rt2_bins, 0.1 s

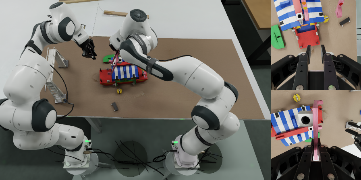R 448 88 374, 22 33 -92, 2 94 34, 9. L 456 237 325, -6 -31 -95, -99 10 3, 25. Camera -189 -7 1126, 46 -1 -89, 0 -100 2

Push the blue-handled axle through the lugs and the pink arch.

0 133 137 125 121 127 131 254 135 137 129 134 127 128 184
